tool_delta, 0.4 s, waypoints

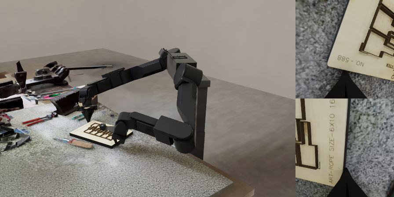R -352 751 1673, 7 95 -29, -87 20 44, 0. L -155 756 1401, -23 92 33, 15 -30 94, 0. Base. Camera 775, 0 34 94, 100 0 0

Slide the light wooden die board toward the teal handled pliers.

R460487493503504495500 L523482501500500500501 B500500501
